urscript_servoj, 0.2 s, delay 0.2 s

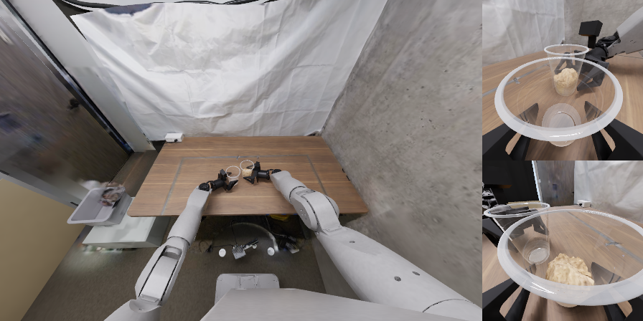R joints -46 1 16 6 0 33 62, 721 18 50, 27 94 -22, 96 -28 -1, 90. L joints 16 15 -16 -57 10 -12 47, 675 110 59, 56 -80 -21, -82 -58 -1, 76. Torso joints -86. Base. Camera 158 61 825, 66 0 -75, 0 -100 1
servoj([-0.7944, 0.0162, 0.2858, 0.1003, 0.0024, 0.5803, 1.0866]) # right
rq_move(1) # right
servoj([0.2784, 0.2633, -0.2826, -0.9980, 0.1757, -0.2146, 0.8193]) # left
rq_move(39) # left
set_torso([-0.086])
set_base([0.000, 0.000, 0.0000])

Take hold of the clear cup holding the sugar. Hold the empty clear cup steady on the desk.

servoj([-0.7951, 0.0161, 0.2860, 0.1049, 0.0002, 0.5803, 1.0863]) # right
rq_move(27) # right
rq_move(47) # left
set_base([0.000, 0.000, 0.0001])
